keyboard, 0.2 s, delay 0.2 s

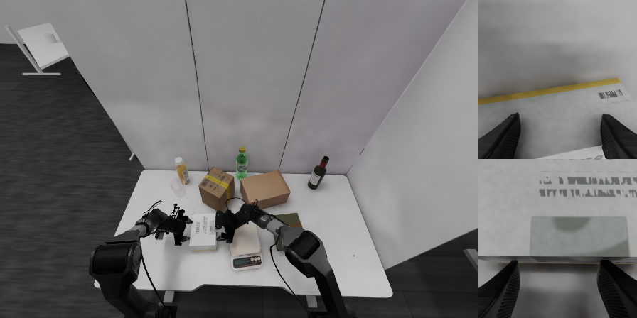R -79 910 365, -59 80 -6, -6 3 100, 60. L -212 902 366, 43 88 19, -4 -19 98, 61. Camera 956, 1 75 66, 100 -1 0

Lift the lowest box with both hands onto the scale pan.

R> a6 r10 s3 j1 x1 L> d6 r7 s2 k1 e1 l1 x1
